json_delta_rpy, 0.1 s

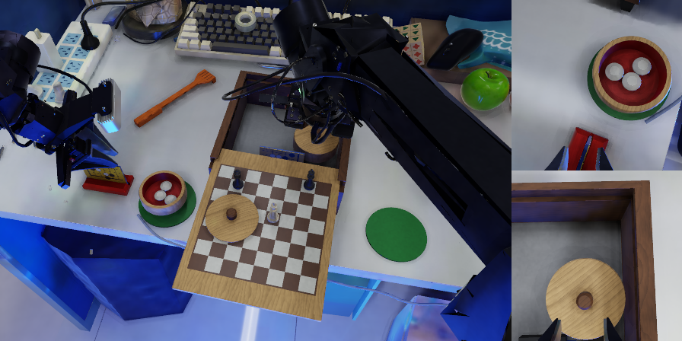R 517 -66 123, 49 -5 -87, -10 -100 0, 25. L 437 245 83, 19 -55 -81, -95 -31 -1, 17. Camera 75 -28 605, 57 8 -82, 13 -99 0

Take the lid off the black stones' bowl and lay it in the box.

{"right": {"grip": 0.30}, "left": {"position": {"x": 1.6, "y": 3.8, "z": 1.6}, "rotation": {"roll": 0.1, "pitch": -0.1, "yaw": -2.5}}}
